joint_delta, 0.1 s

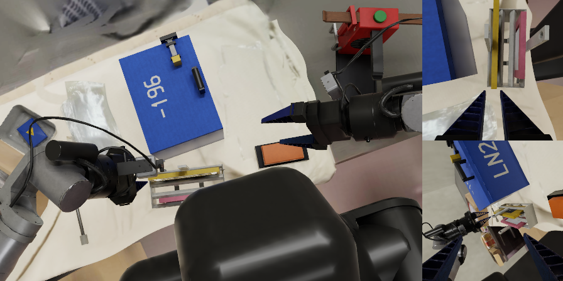R joints 19 -63 -9 -125 -117 57 -57, 249 -170 215, 29 81 -51, -41 -38 -83, 99. L joints -23 59 -30 -124 73 76 138, 252 132 103, -6 -46 -88, -99 14 -1, 25. Camera 125 9 1110, 16 -5 -99, -30 -95 0

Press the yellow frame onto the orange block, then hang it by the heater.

R500500500500500500500501 L485490493505510510511499
